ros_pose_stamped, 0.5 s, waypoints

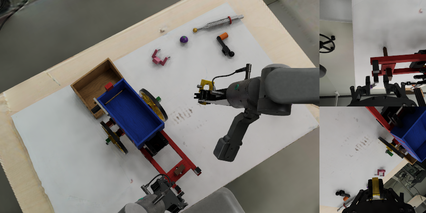R 383 -183 197, 40 20 -89, 50 77 40, 12. L 238 -8 127, 8 -50 -86, 99 17 0, 26. Camera 189 64 1038, 27 -16 -95, -51 -86 0
right_pose: {position: {x: 0.3825, y: -0.1835, z: 0.1970}, orientation: {x: 0.301, y: 0.926, z: 0.163, w: 0.162}}
right_gripper: {position: 0.0115}
left_pose: {position: {x: 0.2377, y: -0.0078, z: 0.1267}, orientation: {x: 0.622, y: 0.738, z: -0.170, w: 0.199}}
left_gripper: {position: 0.0263}

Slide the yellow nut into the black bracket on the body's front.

right_pose: {position: {x: 0.3279, y: -0.1071, z: 0.1905}, orientation: {x: 0.054, y: 0.995, z: 0.063, w: 0.048}}
right_gripper: {position: 0.0000}
left_pose: {position: {x: 0.2377, y: -0.0077, z: 0.1267}, orientation: {x: 0.622, y: 0.738, z: -0.169, w: 0.198}}
left_gripper: {position: 0.0269}
